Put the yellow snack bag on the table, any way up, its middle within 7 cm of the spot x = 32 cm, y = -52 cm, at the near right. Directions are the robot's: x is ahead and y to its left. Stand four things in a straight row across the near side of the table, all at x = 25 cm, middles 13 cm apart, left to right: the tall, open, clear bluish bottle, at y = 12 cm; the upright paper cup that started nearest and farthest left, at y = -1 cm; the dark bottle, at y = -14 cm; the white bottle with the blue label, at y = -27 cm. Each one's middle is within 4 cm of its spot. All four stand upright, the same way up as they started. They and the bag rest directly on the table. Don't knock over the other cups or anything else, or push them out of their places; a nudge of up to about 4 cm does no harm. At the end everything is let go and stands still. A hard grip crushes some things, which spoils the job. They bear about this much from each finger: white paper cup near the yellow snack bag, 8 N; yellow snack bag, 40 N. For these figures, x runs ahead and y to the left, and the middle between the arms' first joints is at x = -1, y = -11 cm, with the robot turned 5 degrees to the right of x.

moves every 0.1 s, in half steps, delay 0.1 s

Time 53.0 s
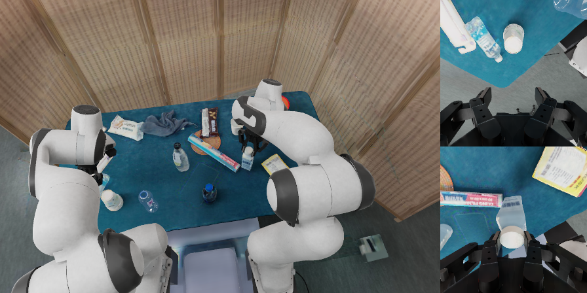C560 R529748385482594469584498446035e549632299 L375731348471591469573500431070e432636260

R463504399
R461504399
R461506405504502504490
R458516407506502505490
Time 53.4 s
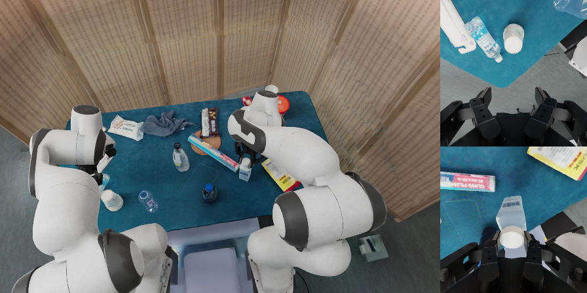C560 R525749372484594469584497446035e551632287 L375731348471591469573500431070e432636260

R458526407505504507490
R466524432505504507490
R470536442503504506490
R475542457503504506490
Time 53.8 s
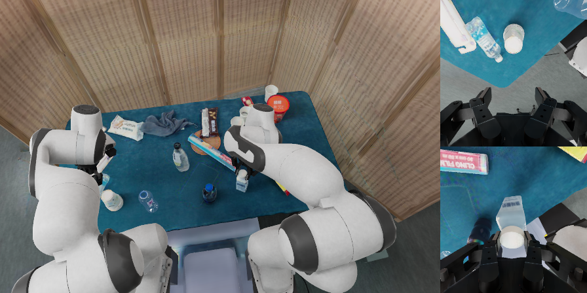C560 R521752360485594470585497447035e552632278 L375731348471591469573500431070e432636260

R477538469503504506490
R480540478501504506490
R482540486501504506490
R481538490501504506490
